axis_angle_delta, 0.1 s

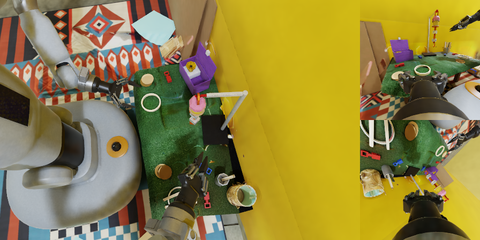R 514 -155 230, 53 73 -44, -50 69 53, 18. L 320 190 31, 89 -34 -31, -36 -93 0, 99. Camera 422 -247 848, 7 34 -94, 98 -19 0

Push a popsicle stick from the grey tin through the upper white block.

right position: 1.8 -1.8 -0.6; rotation: -0.63 -0.54 0.56 16.2; gripper: 1.7
left position: 0.0 0.0 0.0; rotation: 0.76 0.39 0.52 0.1; gripper: 10.2
